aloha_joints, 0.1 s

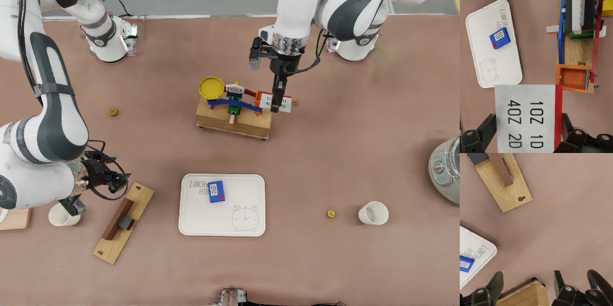R joints 12 37 -3 -70 20 86 54, 609 -327 230, -40 24 -88, -69 -71 12, 60. L joints -32 -8 -16 -132 19 143 40, 419 140 279, 38 -8 -92, -91 16 -39, 74. Camera 852 20 1050, -33 -2 -94, -1 100 -2
[-0.551, -0.133, -0.274, -2.313, 0.329, 2.496, 0.703, 0.87, 0.208, 0.644, -0.054, -1.219, 0.346, 1.498, 0.951, 0.71]

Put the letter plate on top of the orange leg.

[-0.547, -0.133, -0.276, -2.317, 0.360, 2.519, 0.696, 0.40, 0.247, 0.680, -0.080, -1.211, 0.188, 1.693, 0.785, 0.72]
